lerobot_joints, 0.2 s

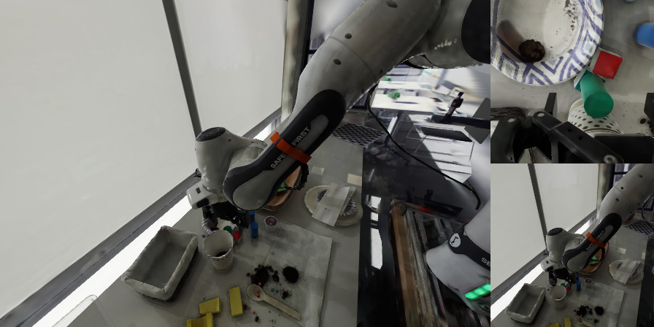R joints 7 35 12 -105 -12 139 -77, 611 209 87, 0 0 -100, -98 -22 0, 88. Camera 362 467 579, 45 -70 -56, -86 -51 -6
{"j1.pos": 7.2, "j2.pos": 34.6, "j3.pos": 12.4, "j4.pos": -104.8, "j5.pos": -11.6, "j6.pos": 138.8, "j7.pos": -76.8, "grip.pos": 100}

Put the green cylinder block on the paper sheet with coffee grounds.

{"j1.pos": 7.1, "j2.pos": 34.7, "j3.pos": 12.4, "j4.pos": -104.8, "j5.pos": -11.5, "j6.pos": 138.9, "j7.pos": -76.9, "grip.pos": 95}
